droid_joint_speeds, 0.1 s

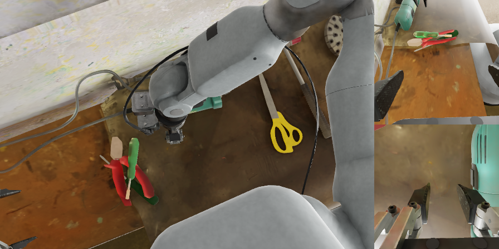R joints 33 73 -106 102 101 -42 8, 331 -34 80, -5 2 -100, 96 -27 -6, 37. L joints 122 1 -49 -91 -45 -32 62, 266 321 191, 0 -78 -63, -100 0 0, 100. Camera 96 29 1292, 19 -8 -98, -39 -92 0

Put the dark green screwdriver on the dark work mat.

[0.22, 0.56, -0.28, -0.23, -0.44, 0.27, -0.70, 0.63, 0.00, 0.00, 0.00, 0.00, 0.00, 0.00, 0.00, 0.00]
